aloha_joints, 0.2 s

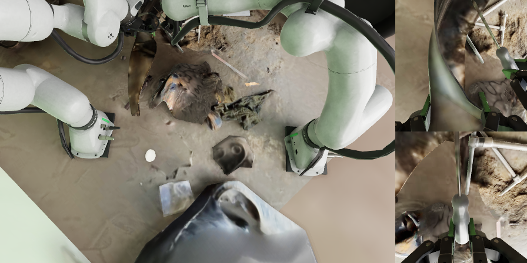R joints 42 42 20 -75 -14 114 17, 404 129 164, -3 -2 -100, 74 -68 0, 22. L joints -26 -24 -9 -167 -15 164 -26, 357 252 190, 29 -22 -93, 9 -96 25, 67. Camera -282 -4 1041, 27 1 -96, 8 -100 1
[-0.450, -0.419, -0.153, -2.916, -0.270, 2.864, -0.450, 0.74, 0.736, 0.738, 0.342, -1.317, -0.237, 1.983, 0.304, 0.24]

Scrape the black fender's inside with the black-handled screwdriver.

[-0.450, -0.419, -0.153, -2.916, -0.270, 2.864, -0.449, 0.31, 0.747, 0.851, 0.342, -1.170, -0.240, 1.953, 0.254, 0.00]
